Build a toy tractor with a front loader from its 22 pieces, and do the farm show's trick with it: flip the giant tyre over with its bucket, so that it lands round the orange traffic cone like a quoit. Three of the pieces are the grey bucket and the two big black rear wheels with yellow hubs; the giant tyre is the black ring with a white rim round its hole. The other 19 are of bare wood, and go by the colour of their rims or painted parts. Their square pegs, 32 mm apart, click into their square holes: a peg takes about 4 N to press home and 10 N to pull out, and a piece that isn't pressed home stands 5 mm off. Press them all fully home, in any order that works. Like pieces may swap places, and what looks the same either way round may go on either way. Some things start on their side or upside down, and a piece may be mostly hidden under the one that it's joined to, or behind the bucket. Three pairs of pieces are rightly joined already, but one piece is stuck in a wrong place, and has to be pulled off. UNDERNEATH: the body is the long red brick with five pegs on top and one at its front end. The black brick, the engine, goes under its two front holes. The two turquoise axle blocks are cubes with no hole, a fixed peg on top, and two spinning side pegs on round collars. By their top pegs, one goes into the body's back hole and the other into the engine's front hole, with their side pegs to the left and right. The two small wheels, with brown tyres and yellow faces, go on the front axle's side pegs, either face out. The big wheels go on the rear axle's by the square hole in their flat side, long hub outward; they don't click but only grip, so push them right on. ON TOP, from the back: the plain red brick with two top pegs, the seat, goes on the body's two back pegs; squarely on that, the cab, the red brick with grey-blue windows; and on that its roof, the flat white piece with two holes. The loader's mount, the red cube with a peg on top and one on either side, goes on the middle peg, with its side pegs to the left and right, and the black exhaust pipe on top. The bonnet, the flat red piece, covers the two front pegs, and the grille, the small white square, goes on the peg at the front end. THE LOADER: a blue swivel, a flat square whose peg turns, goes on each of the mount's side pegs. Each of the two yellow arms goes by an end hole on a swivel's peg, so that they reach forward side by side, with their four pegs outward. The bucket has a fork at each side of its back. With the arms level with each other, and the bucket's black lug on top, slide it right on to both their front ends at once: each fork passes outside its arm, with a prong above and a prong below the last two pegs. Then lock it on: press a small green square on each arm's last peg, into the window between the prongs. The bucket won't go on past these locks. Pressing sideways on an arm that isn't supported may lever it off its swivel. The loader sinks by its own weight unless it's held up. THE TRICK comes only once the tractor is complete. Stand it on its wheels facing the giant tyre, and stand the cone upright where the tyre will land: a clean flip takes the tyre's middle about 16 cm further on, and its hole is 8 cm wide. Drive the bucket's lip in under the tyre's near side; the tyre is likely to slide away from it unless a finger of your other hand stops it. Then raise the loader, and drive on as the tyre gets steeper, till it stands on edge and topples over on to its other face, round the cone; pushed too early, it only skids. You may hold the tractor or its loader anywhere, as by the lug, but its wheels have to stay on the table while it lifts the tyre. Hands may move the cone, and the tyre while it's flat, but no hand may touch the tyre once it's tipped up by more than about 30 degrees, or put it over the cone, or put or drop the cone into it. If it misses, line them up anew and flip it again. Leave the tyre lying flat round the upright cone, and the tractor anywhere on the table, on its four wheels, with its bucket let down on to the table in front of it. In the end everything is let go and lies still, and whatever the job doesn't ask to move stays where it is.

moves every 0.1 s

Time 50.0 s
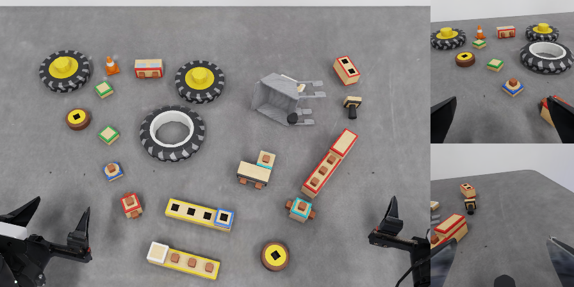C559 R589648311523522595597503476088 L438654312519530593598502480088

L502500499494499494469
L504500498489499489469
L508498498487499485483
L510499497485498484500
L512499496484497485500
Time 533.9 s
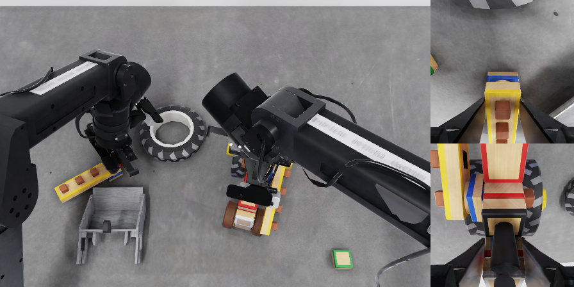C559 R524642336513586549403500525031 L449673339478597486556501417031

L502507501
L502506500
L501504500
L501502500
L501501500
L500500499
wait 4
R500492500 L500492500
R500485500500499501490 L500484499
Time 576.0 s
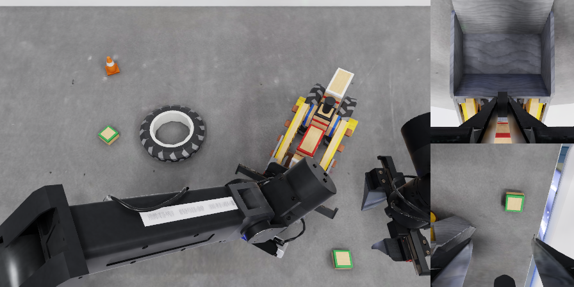C559 R564649298481598502506503400058 L540657327536569562414500550009

R503532488498505506500
R501519494499502504500
R500516498500501502500
R499519498
R500520497500501501500
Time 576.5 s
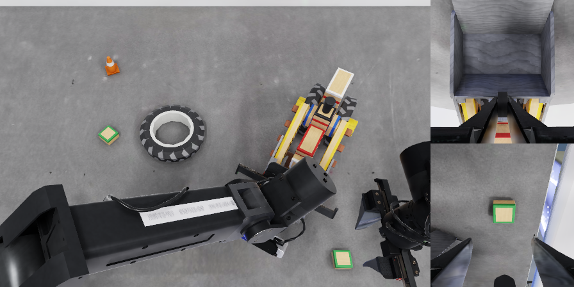C559 R564659295475597500502501400058 L540657327536569562414500550009

R500516499
R500513499500501501500
R501508500
R500507500
R500508500
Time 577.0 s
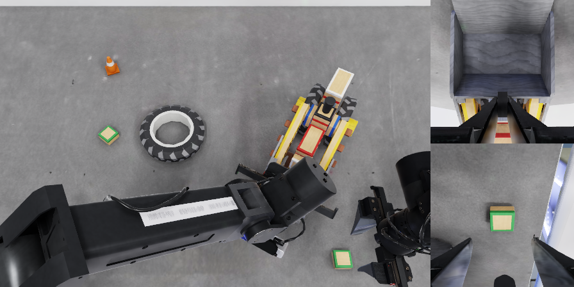C559 R564664294473596500501500400058 L540657327536569562414500550009

R500509500
R499508501
R499508501
R500506500
R501503500
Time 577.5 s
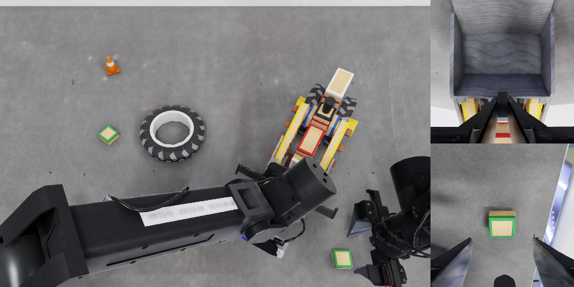C559 R563668294473596500501500400058 L540657327536569562414500550009

hold
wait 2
R500508500
R499513500
R499510501
R499508502
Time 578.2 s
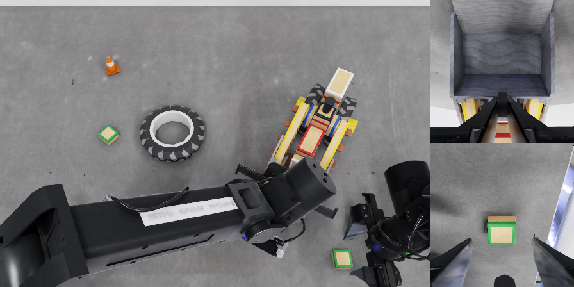C559 R563671294473596500501500400058 L540657327536569562414500550009

R499508502
R499509501
R499508501
R499508500
R499508501
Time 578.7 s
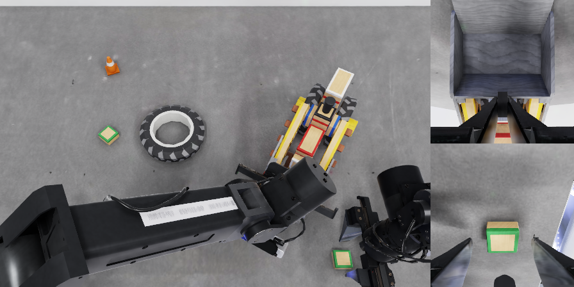C559 R562675294473596500501500400058 L540657327536569562414500550009

R499506501
R500503501501501499460
R501501500501501499460
R501500500500500499460
R501500500500500499471
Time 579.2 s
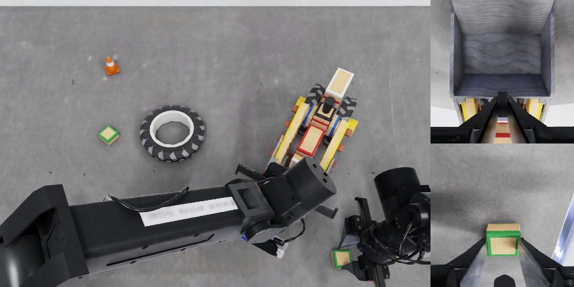C559 R561676294473596501500501400030 L540657327536569562414500550009

R502500500500500499471
R501500500500500499471
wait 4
R500493500
R500486500
R500481502504502507490
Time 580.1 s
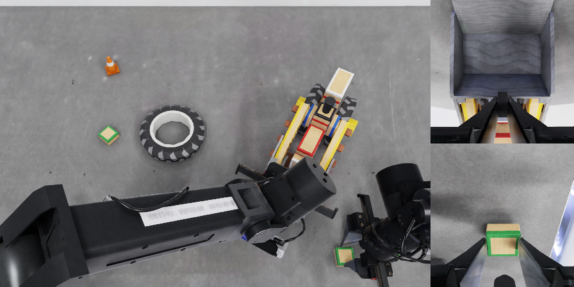C559 R562674295475597501500501400030 L540657327536569562414500550009

R500481504508504513490
R499483508511504516490
R499486510512503516490
R500489513513502516490
R500490516515501516490
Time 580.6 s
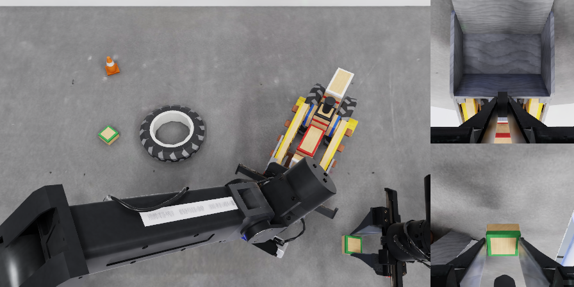C559 R564667299454587521488517402030 L540657327536569562414500550009

R499490518516500515490
R499490519517499515490
R500491520518499514490
R500491521519499514490
R500491522519498513490
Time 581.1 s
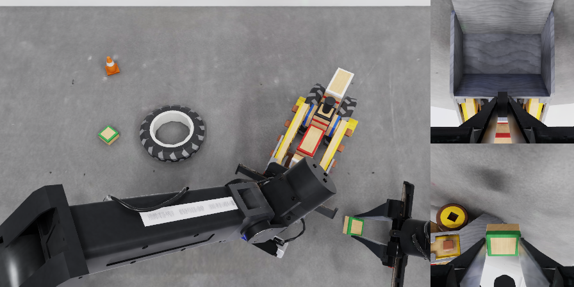C559 R565664307439567541479536409031 L540657327536569562414500550009

R499491522520498513490
R499491522521497512490
R499490523522497511490
R498490521521497509490
R497491520519496508490
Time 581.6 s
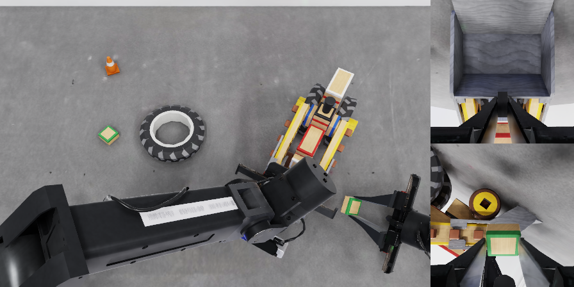C559 R565662316429544555474556421031 L540657327536569562414500550009

R497492513530488492490
R498493506542480476490
R498494502549475467490
R498495500550474465490
R498495500551474464490
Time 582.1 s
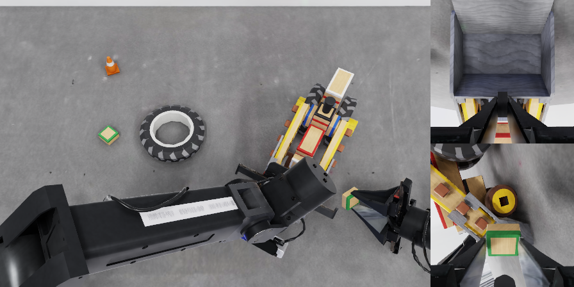C559 R565662318428539557524592468031 L540657327536569562414500550009

R498496500551473464490
R498496501551473464490
R498496501551473464490
R498496501551474464490
R498496500552474464490
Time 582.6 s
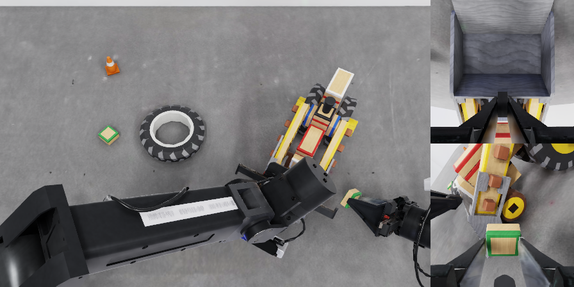C559 R565662318428539557568556548031 L540657327536569562414500550009

R498496501552473464490
R498495501551473464490
R497495500551474464490
R497496500551474464490
R496495505538482479490
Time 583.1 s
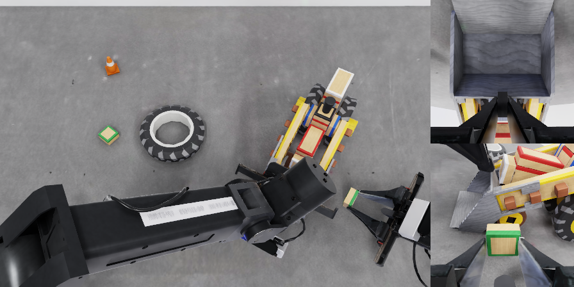C559 R565662319428539558549468581031 L540657327536569562414500550009

R495495510524490493490
R492493510516495502490
R492492510513496504490
R491492509511496505490
R491492507509496504490
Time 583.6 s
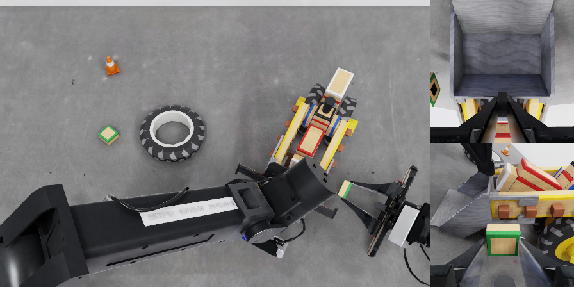C559 R563661323426528561543450575031 L540657327536569562414500550009

R492493503507497504490
R492494502504497503490
R491495501503497503490
R491496502502498502490
R491496502502498502490
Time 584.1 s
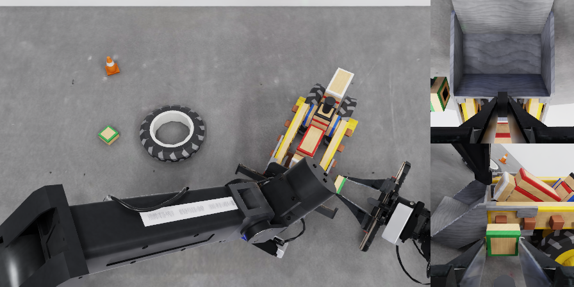C559 R560660325424524561542448574031 L540657327536569562414500550009

R494497501
R496498499
R498498498
R498498498
R498498498
R498498498
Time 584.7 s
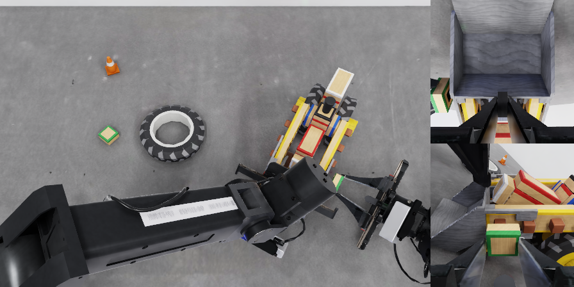C559 R559660326424523561543447574031 L540657327536569562414500550009

R498498498
R498499498
hold
hold
hold
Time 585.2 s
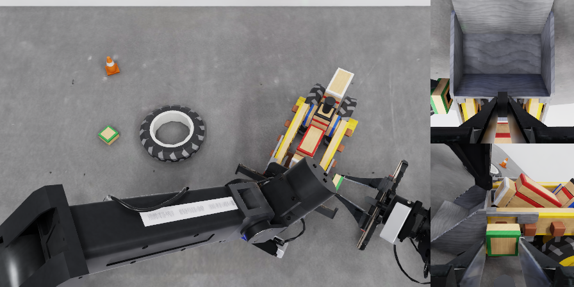C559 R559660325423522560542447574031 L540657327536569562414500550009

hold
R500502500499501499490
R499503500
R498503501
R498502503
R498501504
R498500504
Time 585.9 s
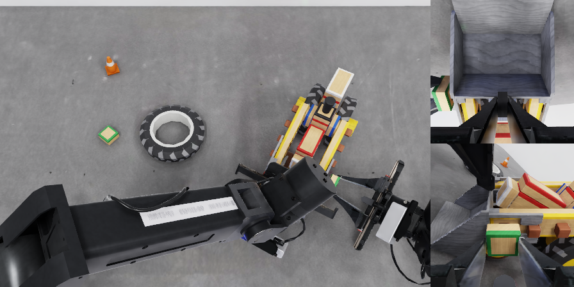C559 R557660326423523559542448574031 L540657327536569562414500550009

R497500503
R497501503
R497500502 L503500498
L505499497500502499492
R499499500 L506499497500502498492
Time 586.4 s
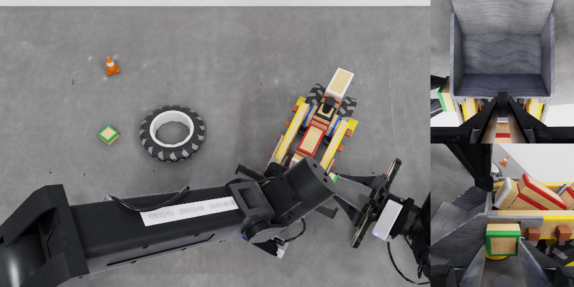C559 R557660327424523560542448574031 L540657327536570562413500550009

L505499498
L504499499
R499500500 L501499501500500499492
R500500500 L499500503500499499492
L497500503501499500492
L499500502
hold
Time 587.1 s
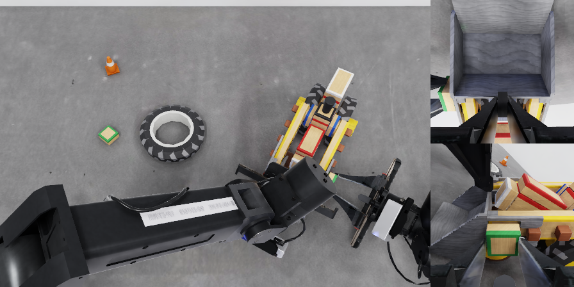C559 R557660327424524560542448574031 L540657327536569562413500550009

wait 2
R496499501 L503499498500501499492
R492498501501498500490 L507499495499502498492
R489497502502497500490 L509498494499503497492
R487496501502496501490 L510498494499504497492
R489496500502496501490 L511498494499504496492
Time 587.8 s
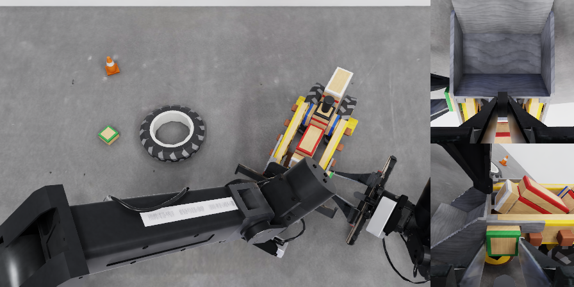C559 R555660328424524561542447574031 L540657327536569563413499550009

R491496498502496501490 L511498493498504496492
R492496497501496501490 L511498493498504496492
R494497497501497501490 L509499495498503497492
R496498497501497501490 L506499496498502498492
R498499497501498501490 L504500498499502499492
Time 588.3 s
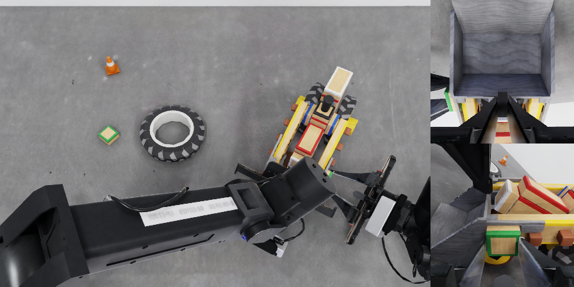C559 R555660328424524561542447574031 L540657327535569563413499549009

R498499497 L504500498
R500499497500499501490 L502500500499501499492
R502500498 L499500501499499500492
R501500498 L499500501
hold
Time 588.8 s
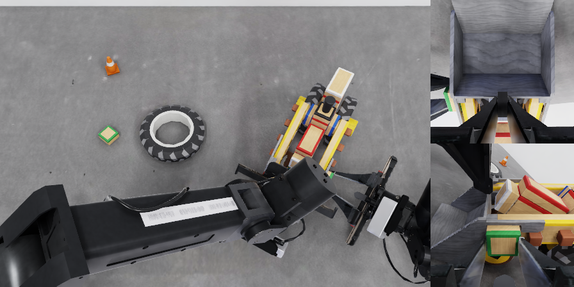C559 R555660328424524560542448574031 L540657327536569563413499550009

hold
hold
hold
hold
hold
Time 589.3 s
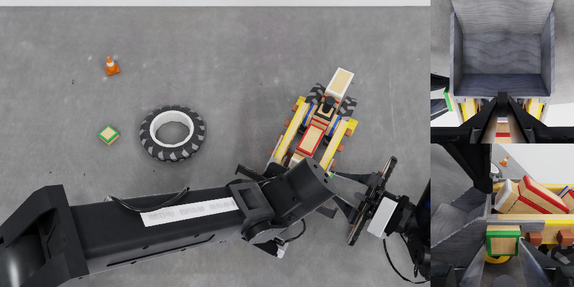C559 R555660328424524560542448574031 L540657327535569563413499550009

hold
L501500500500500500520
L501500500500500500520
L501499500501500499514
L502495502
L501495502
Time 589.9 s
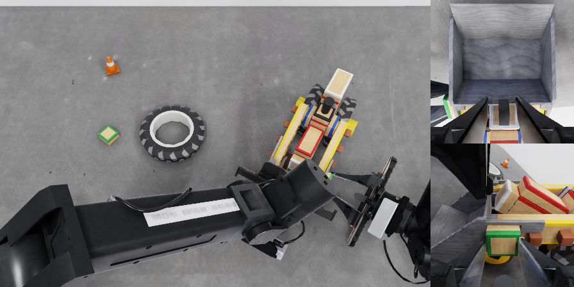C559 R555660327423523560542448574031 L540658327535570562413499550027

L501495501
L500496501
L500497501
hold
hold
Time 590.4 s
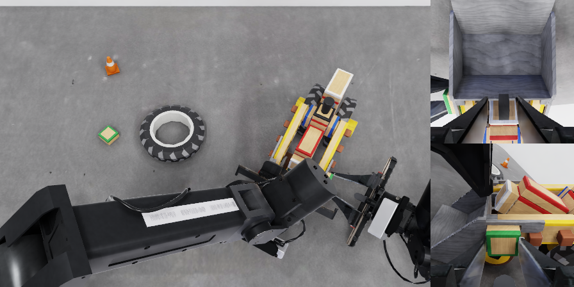C559 R555660327423523560542448574031 L540657327536569563413500550027

hold
hold
hold
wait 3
L498496496
L495492492
